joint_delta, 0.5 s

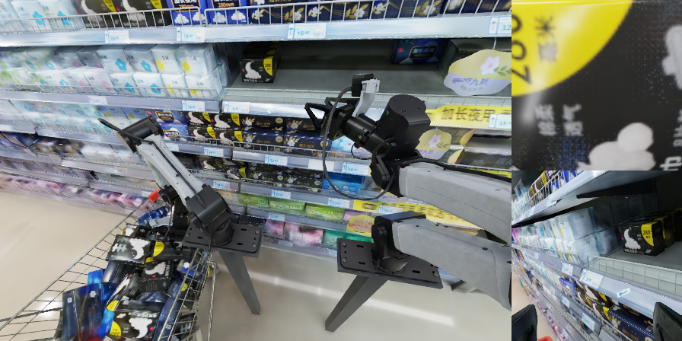R joints 19 47 13 43 -31 18, 248 -24 103, 64 76 12, 76 -60 -24, 75. L joints 57 157 59 -9 -36 -66, 41 444 -379, -62 12 -77, 71 50 -49, 89. Camera -244 2 404, 65 21 -73, 20 -97 -10

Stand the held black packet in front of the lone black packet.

R500500500500500500499 L366267364459585581459
